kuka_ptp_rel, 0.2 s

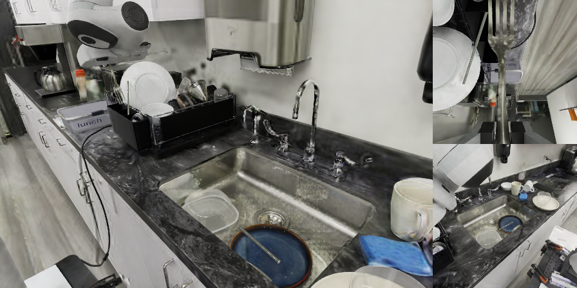R joints -3 15 46 -115 83 153 113, 493 470 486, 14 87 -47, -99 17 1, 13. Camera 48 -389 617, 66 61 -43, 66 -75 -4

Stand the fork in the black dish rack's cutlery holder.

PTP_REL {A1 1.76, A2 5.75, A3 0.29, A4 5.18, A5 1.81, A6 1.29, A7 -3.45}
GRIP(9.3)
